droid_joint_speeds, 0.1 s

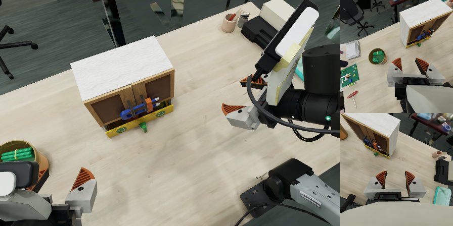R joints -1 38 51 -56 -13 -22, 228 -211 229, 71 22 -66, 40 -91 12, 74. L joints 5 40 51 -55 19 26, 231 210 231, 71 -25 -66, -42 -90 -12, 60. Camera 66 58 659, 41 -21 -89, -46 -89 0

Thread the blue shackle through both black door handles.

[-0.11, 0.35, 0.64, -0.31, 0.09, 0.25, 0.31, 0.11, 0.29, 0.60, -0.28, -0.09, -0.33, 0.45]
